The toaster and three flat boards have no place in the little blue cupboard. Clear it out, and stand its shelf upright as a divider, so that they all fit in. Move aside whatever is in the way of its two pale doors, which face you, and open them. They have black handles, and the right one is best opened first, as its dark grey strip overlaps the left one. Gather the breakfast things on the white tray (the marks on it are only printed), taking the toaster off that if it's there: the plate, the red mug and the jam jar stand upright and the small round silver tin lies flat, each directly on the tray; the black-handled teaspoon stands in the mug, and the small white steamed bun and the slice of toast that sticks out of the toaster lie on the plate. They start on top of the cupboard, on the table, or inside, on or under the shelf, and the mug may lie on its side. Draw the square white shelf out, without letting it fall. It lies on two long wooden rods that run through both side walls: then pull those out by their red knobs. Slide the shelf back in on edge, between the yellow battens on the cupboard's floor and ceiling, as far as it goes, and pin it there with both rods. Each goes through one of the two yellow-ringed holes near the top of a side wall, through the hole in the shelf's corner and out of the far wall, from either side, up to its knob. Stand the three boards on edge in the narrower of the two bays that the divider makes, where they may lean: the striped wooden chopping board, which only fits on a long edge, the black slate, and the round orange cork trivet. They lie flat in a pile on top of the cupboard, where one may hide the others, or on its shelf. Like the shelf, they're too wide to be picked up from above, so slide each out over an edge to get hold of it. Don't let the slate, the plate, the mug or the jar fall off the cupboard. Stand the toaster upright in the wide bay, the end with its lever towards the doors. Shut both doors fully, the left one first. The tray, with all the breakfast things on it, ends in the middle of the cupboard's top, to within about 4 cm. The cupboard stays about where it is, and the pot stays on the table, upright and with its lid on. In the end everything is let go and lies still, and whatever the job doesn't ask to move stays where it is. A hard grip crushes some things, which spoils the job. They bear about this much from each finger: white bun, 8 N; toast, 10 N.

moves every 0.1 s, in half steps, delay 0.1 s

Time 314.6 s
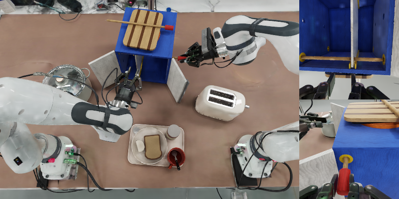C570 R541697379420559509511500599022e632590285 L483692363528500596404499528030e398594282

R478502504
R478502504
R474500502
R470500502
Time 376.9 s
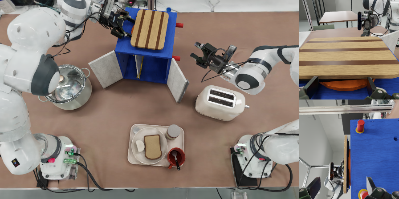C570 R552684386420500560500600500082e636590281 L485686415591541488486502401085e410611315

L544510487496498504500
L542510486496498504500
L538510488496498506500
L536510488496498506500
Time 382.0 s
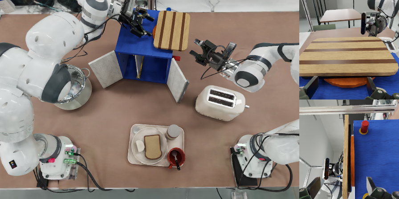C570 R551681389420499560499600501082e636590282 L506681415589545490488502401085e416612311

R472518532 L415438415484476516500
R468520532 L413452399482472516500
R466522530 L415462391480472514500
R464522530 L415470385478472514500
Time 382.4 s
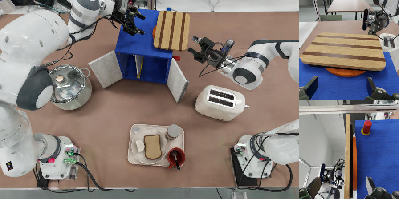C570 R548680392420499560500600501083e635590284 L495676410584554501502498400085e407602302

R464522532 L411476383478472514500
R464522530 L415478387478474512500
R464522532 L415478385478474510500
R464522532 L417478383478474510500
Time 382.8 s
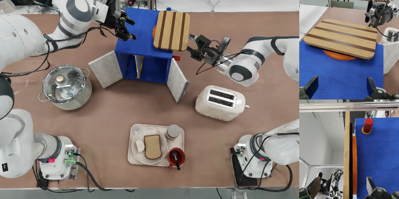C570 R544680395419499558500600501083e633591287 L483675401576565510519493402085e390594292

R466522532 L423478387480474508500
R464522532 L425476385482474508500
R464522534 L423478387482474508500e351500420
R466522532 L423480393484476508500e373504413
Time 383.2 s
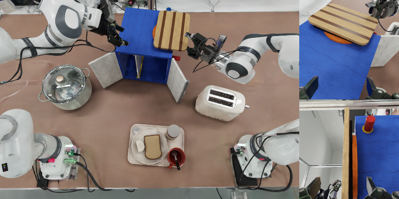C570 R540680398419500558500600501083e631591290 L473675391567573515534488407085e372592285

R474522528 L419480397486474510500
R482522522 L415482401488472514500
R488522516 L419484405488472514500
R492522512 L417484403490472514500
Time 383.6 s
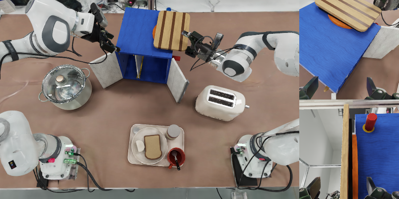C570 R538680400419500558500600501083e629592293 L462674381558579519549485414085e362592274

R492520510 L415486399488472516500
R492520510 L415488399488474516500
R496514508 L413488399488472518500
R498508508 L409488401488472520500
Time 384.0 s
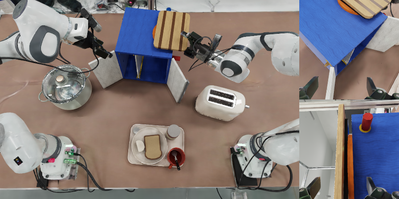C570 R536683400420500559500600499083e628592294 L452673372547586521561485422085e357593262

R502500504 L411490405490472520500
R504496502 L409490407490470520500
R504494500 L407492407490468520500
R504494498 L409494411492470520500
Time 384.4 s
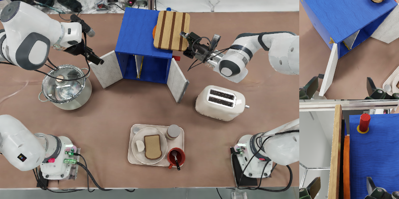C570 R536683401420501560500600499083e627593295 L442672362535592520573487433085e354597250

R504494498 L405494413494468522500
R504494498 L405494415494468522500
R504496498 L409496419494470522500
R504496496 L427496437498476516500
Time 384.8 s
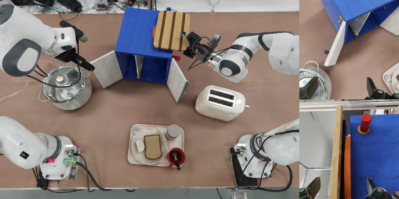C570 R536683402420500560500600500083e627593295 L432672352523596517582490444085e354601239

R502498496 L435498445500478514500
R502498494 L441500451500480514500
R502498494 L443502453500482514500
R502498496 L446502457502484512500
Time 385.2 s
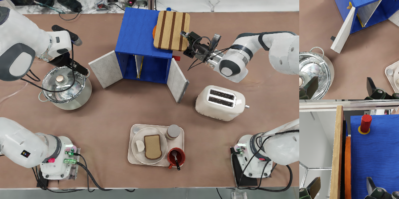C570 R536683402420500560500600500083e627593295 L426671347516598515587494451085e353604234

R502498496 L450500461502486512500
R504498496 L452500463504486510500
R504498496 L454500465504486510500
R502498496 L454500467504488508500
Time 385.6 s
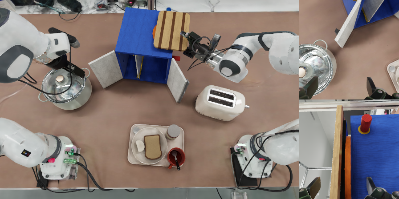C570 R536683402420500560500600500083e627593295 L423671344512598514589496455085e354605231

R502498496 L454500467504488508500
R502498496 L458500470504488508500
L462500474506490508500
L468500478506492506500
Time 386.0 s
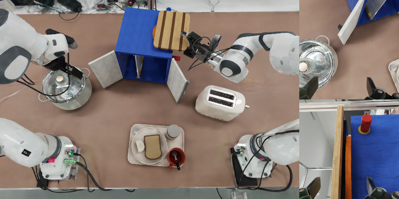C570 R537683401420500560500600500083e628593295 L421671342510599513590497457085e354606230

L470502480506494506500
L470502480506494504500
L470502480506494504500
L476498482506494502500
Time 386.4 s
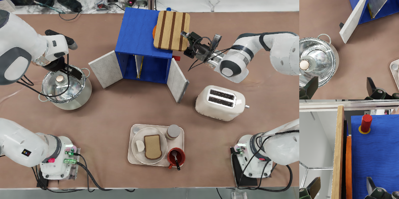C570 R537683401420500560500600500083e628593295 L419672341507599513591499458085e353607228

L484494488506496500500
L492490492506498500500
L496492498
L500494500
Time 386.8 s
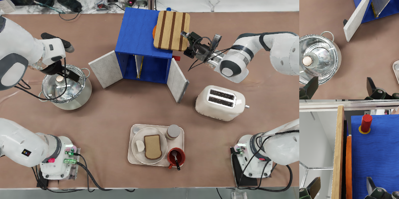C570 R537683401420500560500600500083e628593295 L417671339507598516592500460085e352610225

L502498504
L504500504
L504502504
L504502504
L504502504
L504502504
L504502504
L504502504
L504500504
L502500504
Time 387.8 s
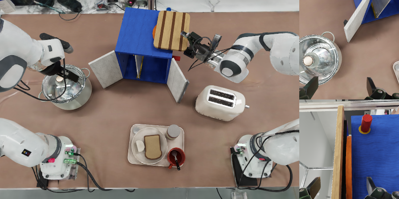C570 R537683401420500560500600500083e628593295 L417671339507598516592500460085e352610225

L502498504
L502496504
L502494504
L502494504
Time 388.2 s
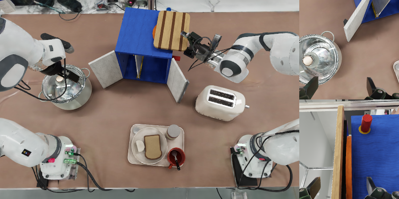C570 R537683401420500560500600500083e628593295 L417671339506599516592501460085e352610225

L502496502
hold
R498502500500498500460
R498502500500498500460
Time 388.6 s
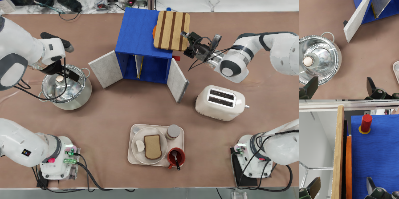C570 R537683401420500560500600500082e628593295 L417671340507598516592500460085e352610225

R498502500500498500460
R500502500498498498460
R500502500498498498460
R500502500498498498460
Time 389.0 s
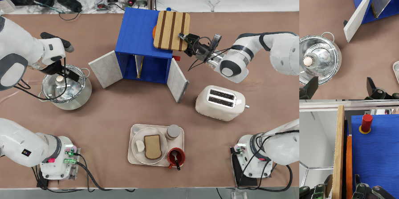C570 R537682401420500560500600500030e628593295 L417671340506598516592500460085e352610225

R500502502498500500471
R500500502500500500473
R500500502500500500473
R500500502500500500473
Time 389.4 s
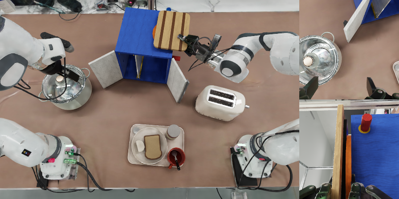C570 R537683401419500559500600500027e628593294 L417671340506598516592500460085e352610225

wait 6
R500486502
R500470502
R500456502
R500440502
R500428500
R500416498
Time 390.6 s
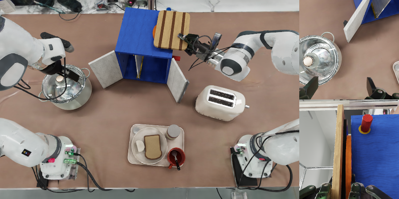C570 R537681402420503559502600498027e629592293 L417671340506598516592500460085e352610225

R496420496504500504490
R494430494506500506490
R494444492506500506490
R492454492506498506490
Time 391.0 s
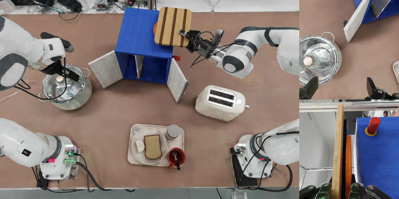C570 R538677402420503560502600498027e630591290 L417671340506598516592500460085e352610225

R492458490504498506490
R492458492504498506490
R492460492504500504490
R492468492
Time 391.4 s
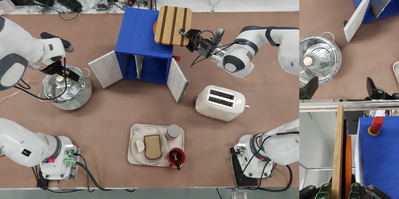C570 R537674402420502559501600498027e631591289 L417671340506598516592500460085e352610225

R494480492
R498496496
R502506500
R504510502
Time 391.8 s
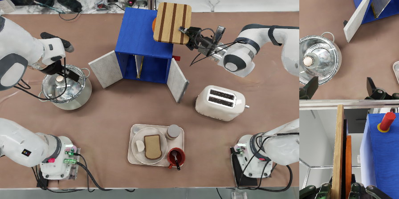C570 R536670401419500559500600500027e632591287 L417671340506598516592500460085e352610225

R504510502
R504508502
R502506502
R502502504
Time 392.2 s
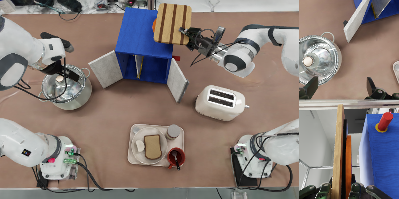C570 R537671400419501559501600499027e632591287 L417671340506598516592500460085e352610225

R500502504
R500500504
hold
hold
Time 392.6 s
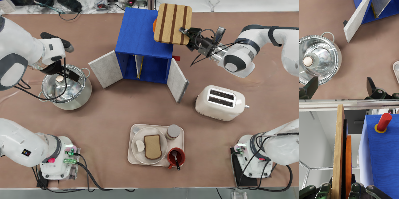C570 R537671401420501560500600499027e632591287 L417671340506599516592500460085e352610225

hold
R478488484500490496490
R456474465500482494490
R439460449498472490490
R445460453498474490490
R447450451496474490490
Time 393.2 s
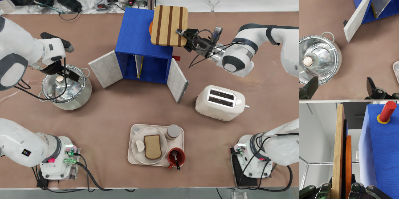C570 R530669396415503552503600498027e632590286 L417671340506599516592500460085e352610225

R447448449496474488490
R443446443496470486490
R455454455498476488490
R453452455498476488490
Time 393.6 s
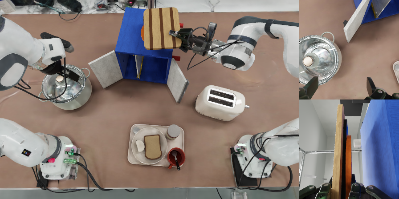C570 R522663388409508541507600497027e633590282 L417671340506599516592500460085e352610225

R451454453496476488490
R443452449494472486490
R454458461496478488490
R452458459496478486490
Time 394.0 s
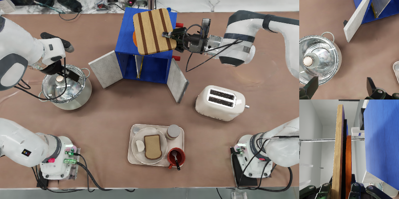C570 R514658380405513529512599496027e633590280 L417671340506599516592500460085e352610225

R453460455496478484490
R447458449496476480490
R458462462498482484490
R459466456496486480490
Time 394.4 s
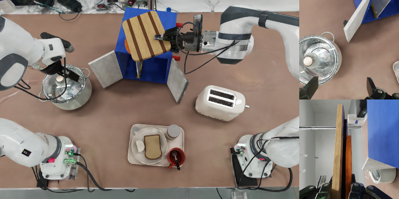C570 R506653372403520517519598496027e633590279 L417671340506599516592500460085e352610225

R459472450496486476490
R455474439494486472490
R464474458498490478490
R467480456498494474490
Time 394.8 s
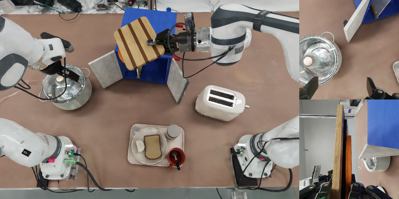C570 R499651362405531507531595496027e633590277 L417671340506599516592500460085e352610225

R471488452498496468490
R473492452496498468490
R471494442496502464490
R471500436498504460490
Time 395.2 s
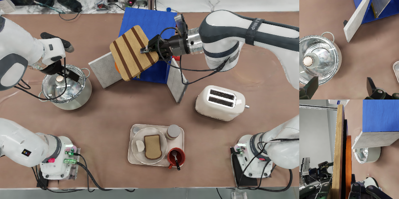C570 R494652352411546502546589494027e633590275 L417671340506599516592500460085e352610225

R479498454500506468490
R479502452500508466490
R481508452502510462490
R486504472502510470490
